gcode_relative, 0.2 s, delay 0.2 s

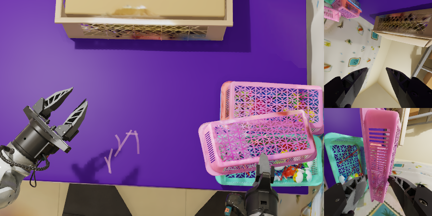R 287 -256 163, 85 -1 -52, 52 8 85, 51. L 357 188 279, 83 -55 6, 54 79 -29, 45. Camera 133 -36 1343, 21 3 -98, 15 -99 0

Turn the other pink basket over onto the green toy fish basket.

T1 G91 G1 X-11.1 Y-8.9 Z-7.0 A-0.8 B-0.4 C-2.3 S36.3
T2 G91 G1 X0.0 Y0.0 Z0.0 A0.0 B0.0 C0.0 S45.8
